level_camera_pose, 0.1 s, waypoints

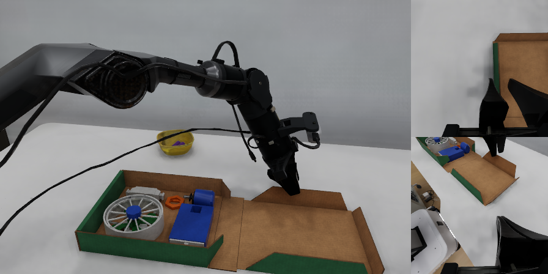R 317 378 319, -44 70 56, 79 -1 62, 0. L 174 378 549, 47 88 -7, -17 1 -99, 36. Camera 435, 0 45 89, 100 0 0
R579595330456570556579499562000 L544594387547588493483501401036

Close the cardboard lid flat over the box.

R579594330457570557579499562000 L543600388546588492483500401036
